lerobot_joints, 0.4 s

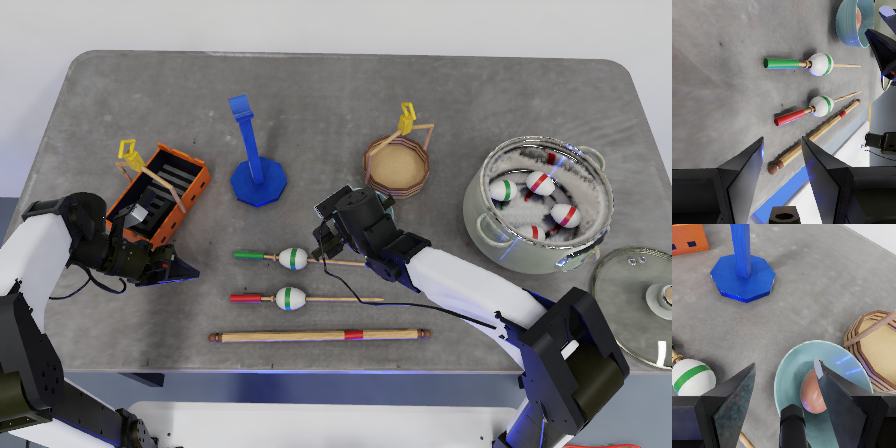R joints 40 102 65 -6 10 -4, 395 -18 92, 64 32 -69, 57 -80 16, 55. L joints 13 96 64 -65 44 24, 277 244 88, 4 -70 -71, -13 -71 69, 36. Camera -6 -1 852, 45 -1 -89, 1 -100 2
{"right_j1.pos": 40.0, "right_j2.pos": 102.0, "right_j3.pos": 65.4, "right_j4.pos": -5.7, "right_j5.pos": 9.5, "right_j6.pos": -3.9, "right_grip.pos": 63, "left_j1.pos": 13.4, "left_j2.pos": 96.3, "left_j3.pos": 63.6, "left_j4.pos": -65.4, "left_j5.pos": 44.2, "left_j6.pos": 24.1, "left_grip.pos": 40}

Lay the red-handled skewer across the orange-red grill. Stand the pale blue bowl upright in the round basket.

{"right_j1.pos": 40.0, "right_j2.pos": 102.0, "right_j3.pos": 65.4, "right_j4.pos": -5.7, "right_j5.pos": 9.5, "right_j6.pos": -3.9, "right_grip.pos": 63, "left_j1.pos": 11.3, "left_j2.pos": 95.2, "left_j3.pos": 60.4, "left_j4.pos": -63.0, "left_j5.pos": 47.0, "left_j6.pos": 41.5, "left_grip.pos": 40}
